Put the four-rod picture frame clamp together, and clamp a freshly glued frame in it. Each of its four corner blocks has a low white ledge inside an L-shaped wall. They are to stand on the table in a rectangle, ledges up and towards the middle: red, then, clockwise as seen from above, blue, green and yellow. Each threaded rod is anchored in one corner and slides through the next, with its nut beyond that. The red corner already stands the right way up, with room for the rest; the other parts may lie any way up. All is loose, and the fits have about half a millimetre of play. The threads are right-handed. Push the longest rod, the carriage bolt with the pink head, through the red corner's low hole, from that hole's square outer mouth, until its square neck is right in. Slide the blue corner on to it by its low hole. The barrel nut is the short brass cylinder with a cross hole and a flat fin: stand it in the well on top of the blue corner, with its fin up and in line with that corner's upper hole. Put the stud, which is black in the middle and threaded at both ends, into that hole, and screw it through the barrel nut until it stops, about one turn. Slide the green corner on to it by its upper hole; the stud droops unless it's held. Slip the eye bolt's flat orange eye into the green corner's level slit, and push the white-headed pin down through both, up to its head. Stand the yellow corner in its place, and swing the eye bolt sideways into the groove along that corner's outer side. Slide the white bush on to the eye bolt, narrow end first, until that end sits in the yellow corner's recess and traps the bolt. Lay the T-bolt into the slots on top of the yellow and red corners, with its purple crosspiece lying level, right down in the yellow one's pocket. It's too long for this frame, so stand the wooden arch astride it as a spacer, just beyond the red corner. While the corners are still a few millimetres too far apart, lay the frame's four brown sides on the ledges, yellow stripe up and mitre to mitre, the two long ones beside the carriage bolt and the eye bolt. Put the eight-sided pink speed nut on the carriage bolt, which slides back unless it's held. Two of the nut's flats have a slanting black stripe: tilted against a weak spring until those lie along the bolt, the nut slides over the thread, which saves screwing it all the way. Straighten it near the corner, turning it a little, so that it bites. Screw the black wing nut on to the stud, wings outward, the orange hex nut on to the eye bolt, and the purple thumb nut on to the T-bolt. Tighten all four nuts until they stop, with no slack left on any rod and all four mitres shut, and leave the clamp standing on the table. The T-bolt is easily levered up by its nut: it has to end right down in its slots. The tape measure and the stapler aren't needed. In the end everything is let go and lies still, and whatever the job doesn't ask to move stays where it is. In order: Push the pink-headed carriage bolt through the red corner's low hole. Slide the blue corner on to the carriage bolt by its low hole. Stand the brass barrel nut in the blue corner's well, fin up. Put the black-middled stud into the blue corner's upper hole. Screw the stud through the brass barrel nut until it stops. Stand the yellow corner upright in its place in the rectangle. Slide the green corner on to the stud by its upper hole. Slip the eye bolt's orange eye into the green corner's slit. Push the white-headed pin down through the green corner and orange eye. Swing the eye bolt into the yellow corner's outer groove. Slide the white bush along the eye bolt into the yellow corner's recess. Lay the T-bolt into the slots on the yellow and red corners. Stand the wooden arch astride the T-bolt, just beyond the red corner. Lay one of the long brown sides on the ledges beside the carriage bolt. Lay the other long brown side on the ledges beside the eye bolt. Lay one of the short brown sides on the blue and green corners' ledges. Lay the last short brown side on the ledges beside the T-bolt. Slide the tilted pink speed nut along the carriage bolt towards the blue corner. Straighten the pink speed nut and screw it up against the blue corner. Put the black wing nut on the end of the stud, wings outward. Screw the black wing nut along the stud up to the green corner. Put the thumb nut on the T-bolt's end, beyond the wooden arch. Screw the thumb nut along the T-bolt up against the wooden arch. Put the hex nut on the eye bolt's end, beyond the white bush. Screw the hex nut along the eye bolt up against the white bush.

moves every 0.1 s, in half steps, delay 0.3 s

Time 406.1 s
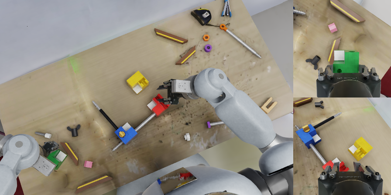C578 R509785312448585508501491600038e612736244 L414785257500600499445499416066e391667179

R452508474491520507500 L515498558499502502490
R437510453485520511500 L525496577502506501490
R462506471491512507500 L510496545
R489504489 L498498514e501512507
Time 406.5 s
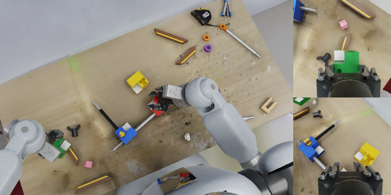C578 R500786307445583509513497599038e596740230 L417785268500600499443499418066e391672189

L497498501
L501498503
L500496504
L500496504
